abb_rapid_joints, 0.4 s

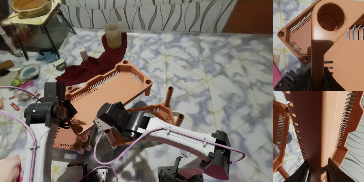R joints 66 78 73 -43 33 -67, 231 62 425, 73 30 -62, 51 36 78, 21. L joints 2 61 77 -81 -13 -35, 210 276 427, 40 25 -88, 63 -77 7, 13. Camera -112 -31 1061, 56 0 -83, -3 -100 -2
T_ROB_R: MoveAbsJ [66.2,78.4,73.4,-42.6,33.2,-67.5], vmax, fine, tool0;
T_ROB_R: g_MoveTo 20.7;
T_ROB_L: MoveAbsJ [2.3,60.8,76.8,-81.0,-13.3,-35.2], vmax, fine, tool0;
T_ROB_L: g_MoveTo 13.1;

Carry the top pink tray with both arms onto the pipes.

T_ROB_R: MoveAbsJ [70.4,75.1,70.9,-55.2,47.2,-49.1], vmax, fine, tool0;
T_ROB_R: g_MoveTo 0.0;
T_ROB_L: MoveAbsJ [-10.0,65.7,75.7,-73.2,-10.9,-33.0], vmax, fine, tool0;
T_ROB_L: g_MoveTo 0.0;
